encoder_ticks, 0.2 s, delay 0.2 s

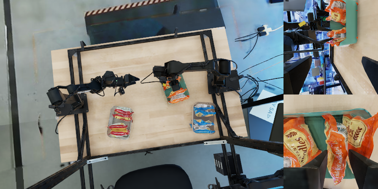R joints -12 104 79 -71 -3 -19, 53 -157 108, -7 -9 -99, 99 13 -8, 31. L joints 20 83 26 40 21 95, 68 68 155, -5 -96 -29, 0 29 -96, 79. Camera -209 74 1448, 15 -2 -99, -15 -99 0
1916,3231,2950,1239,2016,1830,31,2274,2995,2342,2503,2291,3134,79

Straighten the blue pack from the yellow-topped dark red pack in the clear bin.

1930,3187,3017,1157,2014,1847,46,2274,2995,2342,2503,2291,3134,80
